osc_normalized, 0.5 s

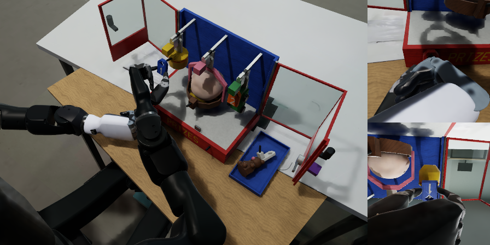R 534 92 189, 98 7 -19, -8 100 -4, 28, tips -22 105 164, -24 153 181, -27 98 112, -47 103 114, -63 103 107. L 457 91 46, 87 -6 -49, -3 -100 7, 42, tips 48 105 159, 50 169 163, 42 111 102, 62 113 95, 78 117 89. Camera 156 -340 821, 40 37 -84, 68 -74 0

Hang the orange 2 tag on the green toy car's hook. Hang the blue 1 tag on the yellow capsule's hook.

[0.050, -0.003, 0.010, 0.015, 0.003, 0.006, 1.00, 0.000, 0.000, 0.000, 0.000, 0.000, 0.000, 0.000, 0.000, 0.000, 0.000, 0.000, 0.000, 0.000, 0.000, 0.000, 0.000, 0.000, 0.000, 0.000, 0.000, 0.000, -0.32, 0.000, 0.000, 0.000, 0.000, 0.000, 0.000, 0.000, 0.000, 0.000, 0.000, 0.000, 0.000, 0.000, 0.000, 0.000]
